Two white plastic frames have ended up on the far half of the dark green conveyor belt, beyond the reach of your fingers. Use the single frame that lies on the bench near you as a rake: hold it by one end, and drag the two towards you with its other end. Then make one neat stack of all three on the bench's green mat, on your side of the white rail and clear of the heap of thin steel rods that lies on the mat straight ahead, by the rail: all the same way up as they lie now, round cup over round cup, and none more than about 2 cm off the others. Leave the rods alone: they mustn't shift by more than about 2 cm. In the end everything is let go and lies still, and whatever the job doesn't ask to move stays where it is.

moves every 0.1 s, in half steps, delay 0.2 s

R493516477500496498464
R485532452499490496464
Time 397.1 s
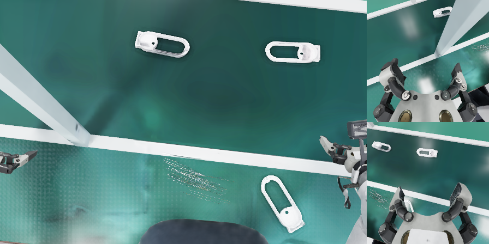C577 R599768307490558581599502511121e577762187 L397767305539560570588499452121e404749192

R483542440499490496476
R485544440499492496494
R483546438497490496500
R483544440498490498500
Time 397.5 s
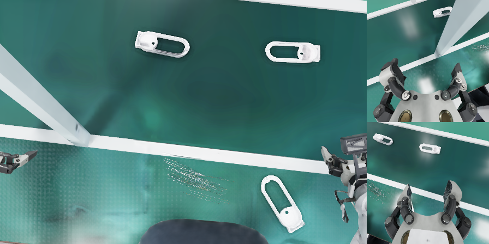C577 R596774297486557581598498518086e574760177 L397767305539560570588499452121e404749192

R485542440499490496500
R485542438499490496500
R485542438497492496500
R485542440497492496500e500464435
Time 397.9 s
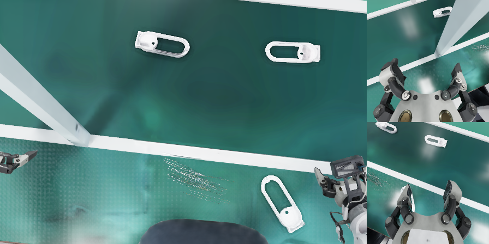C577 R593781287482557580597496525086e571757166 L397767305539560570588499452121e404749192

R481544438499490496500e512456431
R483546438497488496500
R480546436495488497500
R484544436497490496500e514452445
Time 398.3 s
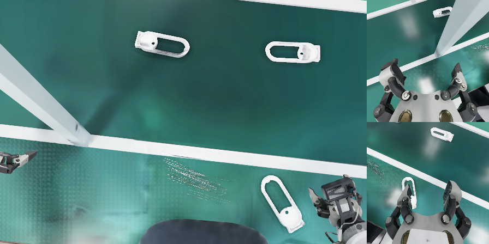C577 R590789276478557579595492532086e570751154 L397767305539560570588499452121e404749192

R485544438497492496500e524446446
R482548434495490495500
R481544438497488496500
R483540442498490498500e524454468
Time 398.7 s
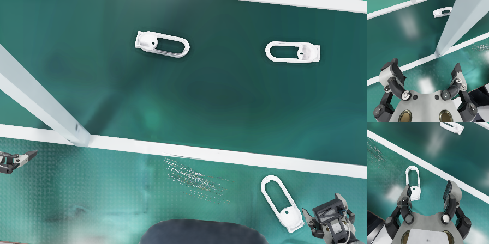C577 R586797263474559577591489539086e573742144 L397767305539560570588499452121e404749192

R488528461e533460477
R489526465498494498500
R489522469500494498500
R493522469498494498500
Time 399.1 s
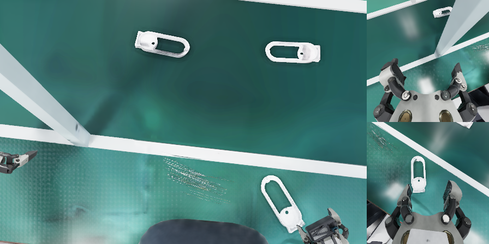C577 R584803255471559575589488544086e575735139 L397767305539560570588499452121e404749192

R494516477e519478491
R495514482498498498500e519480493
R493512483498496498500
R494510485
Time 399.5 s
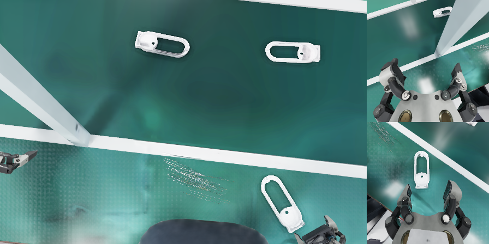C577 R583806251470560574588487546086e577732137 L397767305539560570588499452121e404749192

R496510486
R496510486500498500500
R496508488
R499506492
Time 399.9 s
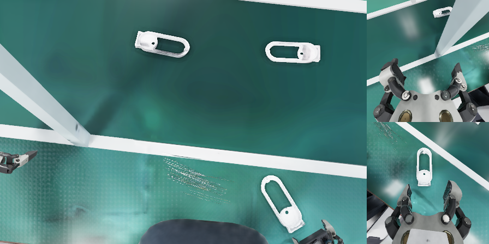C577 R582808248469560574587486548086e578730137 L397767305539560570588499452121e404749192

R499502496
hold
hold
hold
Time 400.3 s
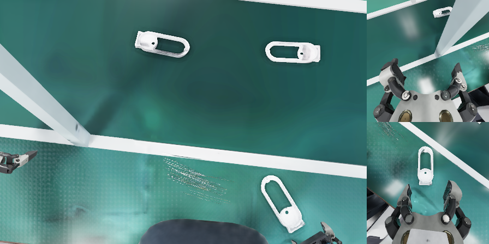C577 R581809247468560573587487548086e578730137 L397767305539560570588499452121e404749192

hold
R497522505
R494544511502500500500
R494532511
R496526511
R496528511502500502500
R494532511
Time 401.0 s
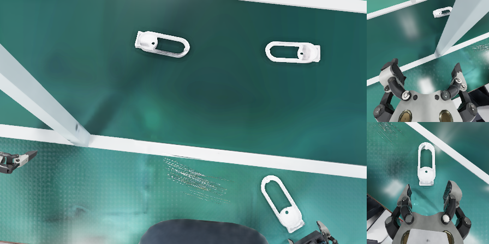C577 R581815248468560574587486548086e579733139 L397767305539560570588499452121e404749192

R497518509
R497514507
R499516506502500500500
R497516507
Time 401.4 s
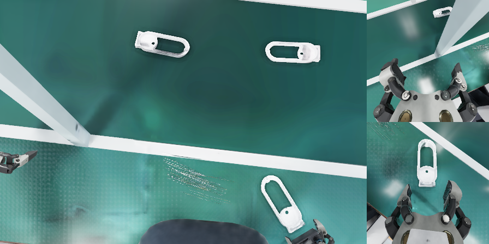C577 R580820249468559574587486548086e579736141 L397767305539560570588499452121e404749192

R497514507
R497512507502500502500
R499514506
R499514506
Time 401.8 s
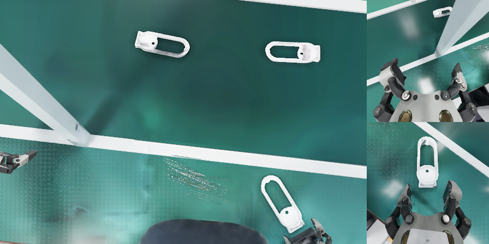C577 R579823250468558575587486548086e579738143 L397767305539560570588499452121e404749192

R499506504
hold
hold
hold
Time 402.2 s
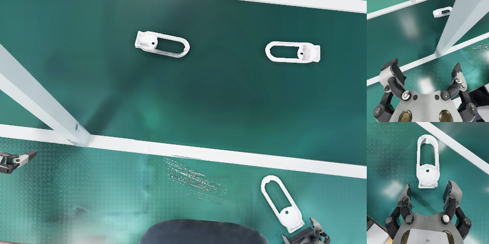C577 R579825250468558575587486548086e579739144 L397767305539560570588499452121e404749192

R500500502502500500460
R500500502502500500460
R500500502500500500460
R500500502500500500460
R500500500500500500460
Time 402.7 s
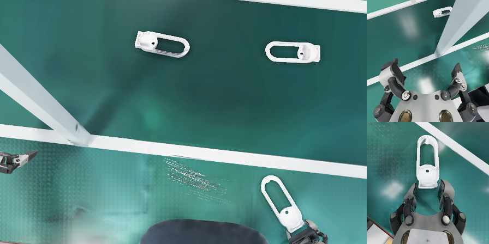C577 R579825250468557575587486548049e579739144 L397767305539560570588499452121e404749192

R500500500500500500460
R500500500500500500460
hold
hold
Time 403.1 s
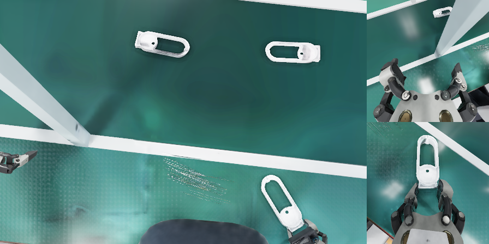C577 R579825251468557575587486548048e579738143 L397767305539560570588499452121e404749192

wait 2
R500474500
R500450500
R500436500
R500438498
R500462498
R500488498
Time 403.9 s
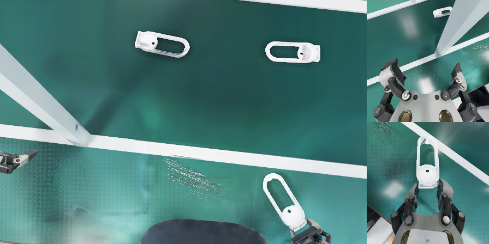C577 R579815251468558575587486548048e579736141 L397767305539560570588499452121e404749192

R499502496
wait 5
R485490522504490487490
R468480545509480476490
R457468561512476474490
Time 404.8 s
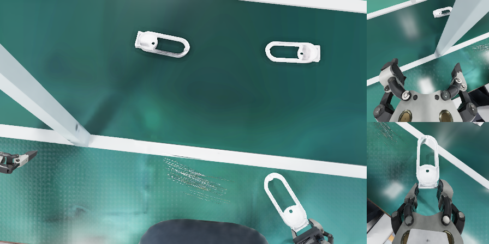C577 R579812251468558575586484549048e579734139 L397767305539560570588499452121e404749192

R459468563512476472490
R459468563512474472490
R459468563512474472490
R459470563512474472490
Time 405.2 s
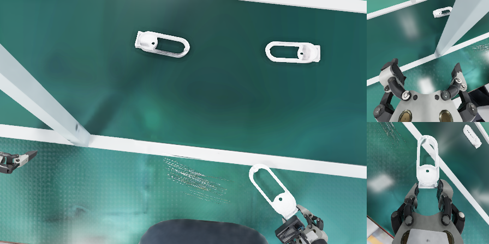C577 R571808261468560573572466560048e582737143 L397767305539560570588499452121e404749192

R457468563512476472490
R458468561512476472490
R457468561512474474490
R458472561512474472490
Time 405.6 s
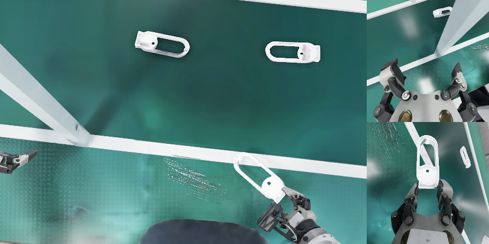C577 R563803272468562572552448568048e588742151 L397767305539560570588499452121e404749192

R459472563512474472490
R457470563512474472490
R459470563512474472490
R459472563512476472490
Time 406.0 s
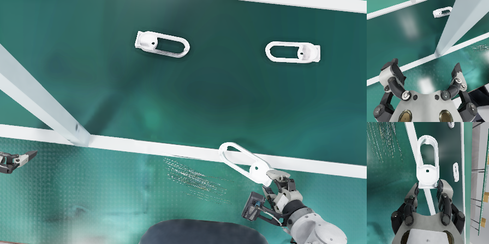C577 R555799284467563570528436571048e592747163 L397767305539560570588499452121e404749192

R461474562512476472490
R461474562512474472490e530508591
R463476562512476472490e530502595
R465478562512476470490
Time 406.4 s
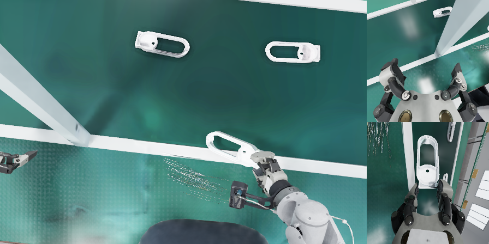C577 R547794295468565569502428569048e596751177 L397767305539560570588499452121e404749192

R461478562512474470490
R459476563512474472490
R459476563512476472490
R461478562512476472490e509478600
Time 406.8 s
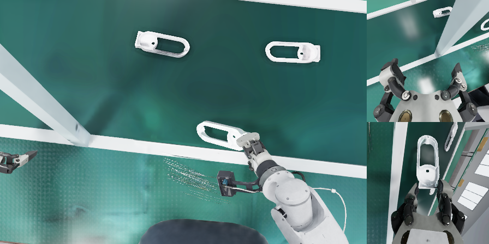C577 R539791306470567568474426562048e599752195 L397767305539560570588499452121e404749192

R459478563512476472490e509470602
R465480564512476470490
R463480564512474472490
R459482563512474472490
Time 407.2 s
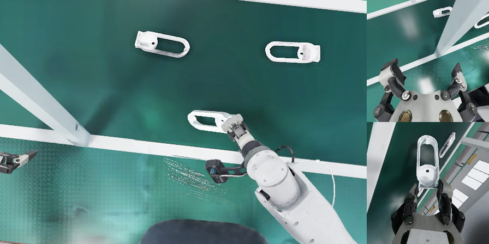C577 R531788317472568568450429550048e599748213 L397767305539560570588499452121e404749192

R463482562512476470490
R458482561510476472490e483450589
R458482561512476472490e479442590
R461482564514476470490
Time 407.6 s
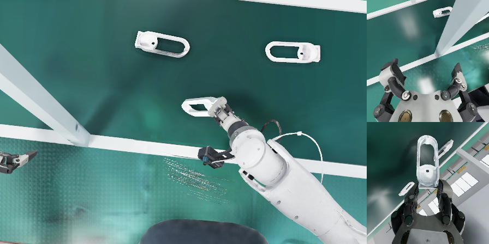C577 R522786330473569567427440533048e595741232 L397767305539560570588499452121e404749192

R461484562512476470490
R458484561512476472490
R458484561512474472490e456430571
R460486560510474470490e450424570
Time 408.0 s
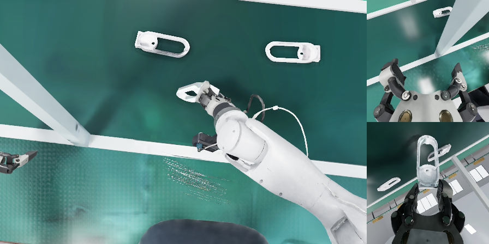C577 R515784340476569568413453517048e590731246 L397767305539560570588499452121e404749192

R463484566511476468490
R461482564514476470490
R458486559512476472490
R475490538508486483490e450450530
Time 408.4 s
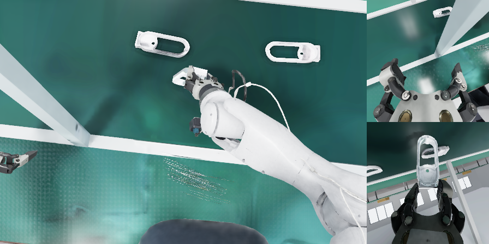C577 R507783352478570568404471498048e580720257 L397767305539560570588499452121e404749192

R479490533508488485490e451452523
R480490539509484478490
R478490540507484481490
R483492523504492489490
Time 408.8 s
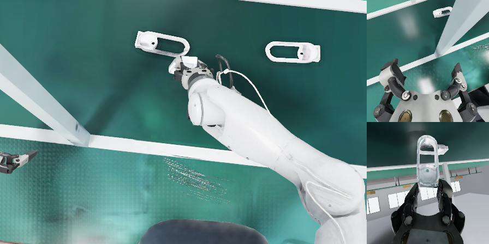C577 R502782359479569569402485486048e569712263 L397767305539560570588499452121e404749192

R489494518505494491490
R489496518505492491490e464480505
R489496520505492491490e462480506
R493490521504494489490
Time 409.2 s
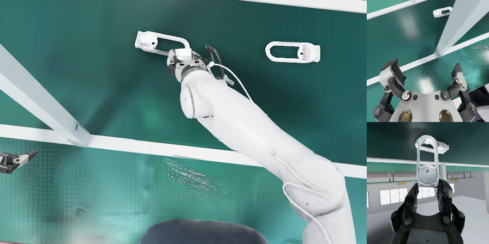C577 R498782364480569570403494478048e560709265 L397767305539560570588499452121e404749192

R492492517503494491490
R490494516503494493490
R492496513503496493490
R492498511503496493490
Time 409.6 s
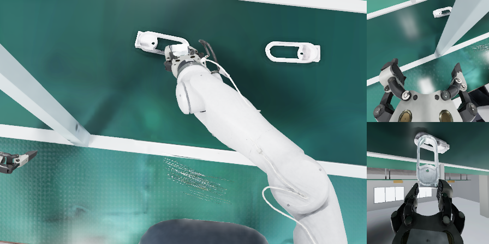C577 R496781367481568570404500473048e554707265 L397767305539560570588499452121e404749192

R493500505
hold
hold
hold
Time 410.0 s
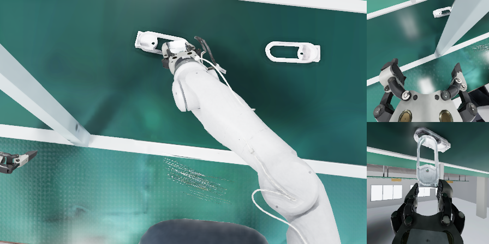C577 R495781369481568571404503472048e551708264 L397767305539560570588499452121e404749192

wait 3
R501508504512500502490
R501518506525500504490
R504532501527500506490
R506534501527500506490
R506540499521500503490
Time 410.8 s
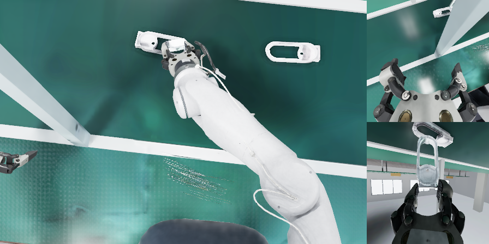C577 R494782370480558579404505472048e551711264 L397767305539560570588499452121e404749192

R506550499514500502490e471540482
R502546500509500503490e461534482
R498542498
R510520501498504498490
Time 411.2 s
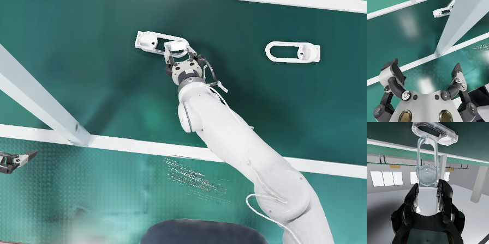C577 R496790371478546586404505472048e550719261 L397767305539560570588499452121e404749192

R520506499494506499490
R545492501490516499490
R571488504488526500490
R578486505488524500490
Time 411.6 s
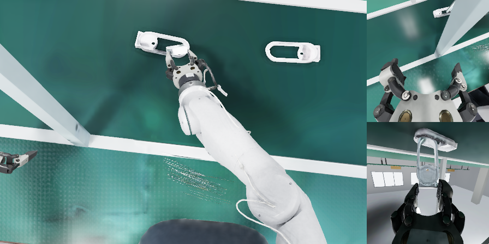C577 R498794370481548585403506475048e548721260 L397767305539560570588499452121e404749192

R578488505488518500490
R555490504494512499490
R555490506494508501490
R563492503492504501490
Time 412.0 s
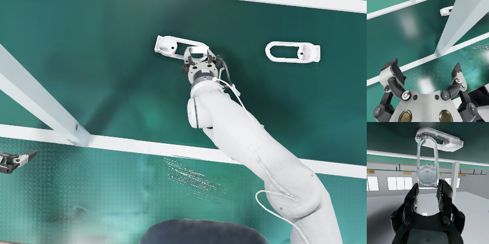C577 R512792370494556583401505489048e556716262 L397767305539560570588499452121e404749192

R559492505494504501490
R559492505494504501490
R553494502492502501490
R559492505494502499490
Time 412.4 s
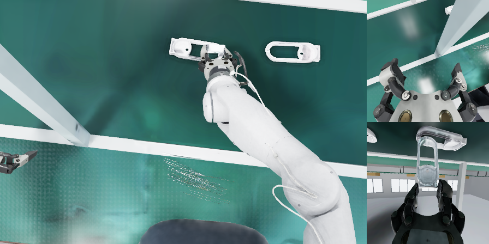C577 R522792371496560580400504492048e563713263 L397767305539560570588499452121e404749192

R539494504
R529496502
R527496502498502500490
R531494504496502501490
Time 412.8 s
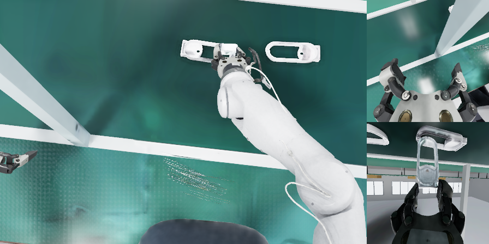C577 R531791371496563578400504492048e569711263 L397767305539560570588499452121e404749192

R525494502
R521496503
R518498501498502500490
R518498501
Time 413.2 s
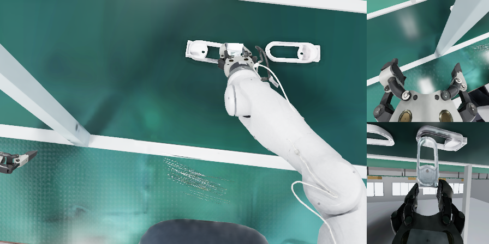C577 R536791371496564577400503493048e571709263 L397767305539560570588499452121e404749192

R519496503
R516496502498500500490
R510496501
R504496501
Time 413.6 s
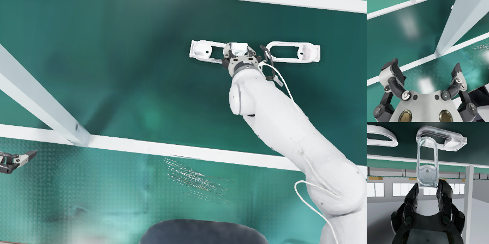C577 R538791371497565576400503493048e573709263 L397767305539560570588499452121e404749192

hold
hold
R479498505496508501490
R457496508494514501490
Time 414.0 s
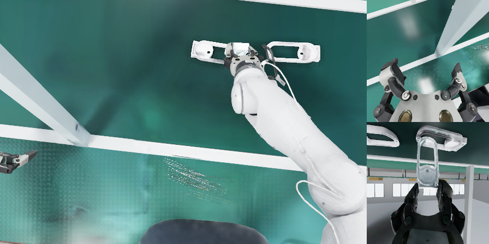C577 R539791371497565576400503493048e572709263 L397767305539560570588499452121e404749192

R435496512494516501490
R435498510492516501490
R446496490490506501490
R457494472488498504490
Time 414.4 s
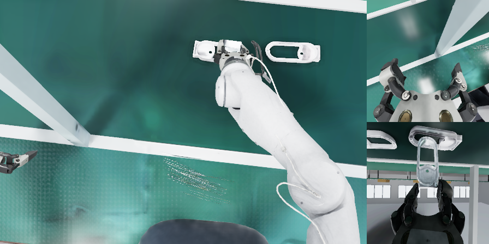C577 R532790373504569572400503503048e564710264 L397767305539560570588499452121e404749192

R480494450488488502490
R495492436488482502490
R502494447490486501490
R508494446496482501490
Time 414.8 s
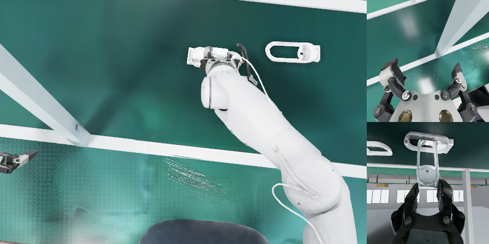C577 R524790365500575566400502499048e563707265 L397767305539560570588499452121e404749192

R505496437500476500490
R507498436500478500490
R509498436500478500490
R508496432500474500490
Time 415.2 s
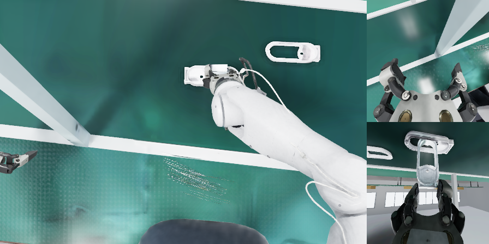C577 R524790353491577563401501484048e577701263 L397767305539560570588499452121e404749192

R511498440500478500490
R511496440500486500490
R508498434500490500490
R506498434500492500490
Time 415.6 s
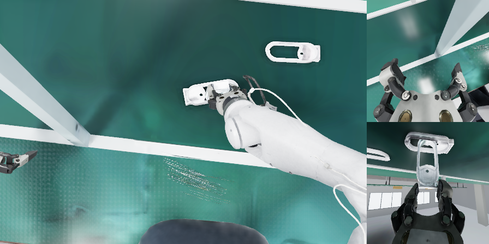C577 R525790339480577561405501468048e588696260 L397767305539560570588499452121e404749192

R508498434
R508496430
R506498443
R504498443
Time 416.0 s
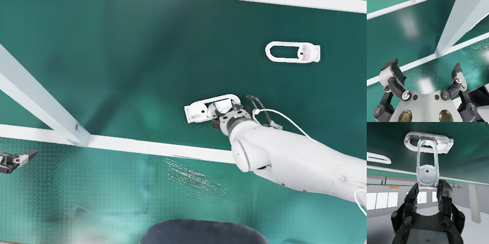C577 R526790327478577560407502464048e595694256 L397767305539560570588499452121e404749192

R505498437
R502472459
R501444492e509454493
R521440533504504501490e509450491
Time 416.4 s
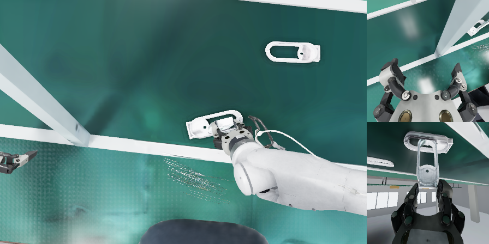C577 R526789314478577560407501464048e600693253 L397767305539560570588499452121e404749192

R541458546504504499490
R544478538502506500490
R547488542504508499490
R553498545504508499490
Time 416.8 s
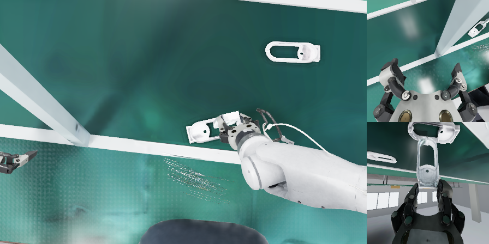C577 R530781319479577561406501466048e602687251 L397767305539560570588499452121e404749192

R560500548504510499490
R559498546504510499490
R560498548504508499490
R560498548502508500490
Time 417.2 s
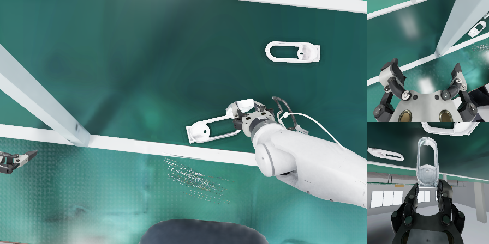C577 R540780327482575563404502471048e604686249 L397767305539560570588499452121e404749192

R562498547502510500490
R560498550504510499490
R557500546504508499490
R559502544502508500490
